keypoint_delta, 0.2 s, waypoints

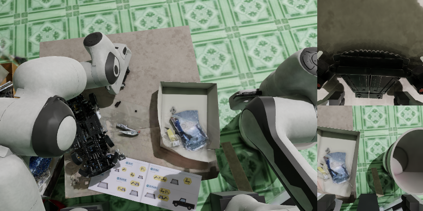R 294 674 207, 2 100 1, 100 -2 9, 78. L -147 973 426, 25 96 -7, 26 0 96, 57. Camera 989, 0 96 29, 100 0 0

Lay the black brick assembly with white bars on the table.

L500500500498500496502500504
